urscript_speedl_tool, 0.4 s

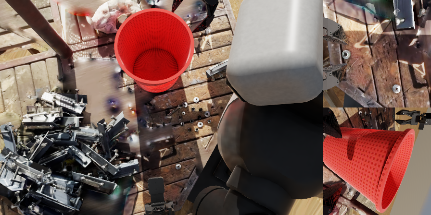R 65 998 481, -66 33 -67, -75 -33 57, 92. L -9 1129 -142, -2 99 14, 99 0 11, 40. Camera 1162, 0 98 18, 100 0 0

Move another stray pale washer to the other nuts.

speedl(in_tool([0.002, 0.000, 0.001, 0.00, 0.00, 0.00]), a=5) # right
rq_move(1) # right
speedl(in_tool([0.000, 0.000, 0.000, 0.00, 0.00, 0.00]), a=5) # left
rq_move(147) # left
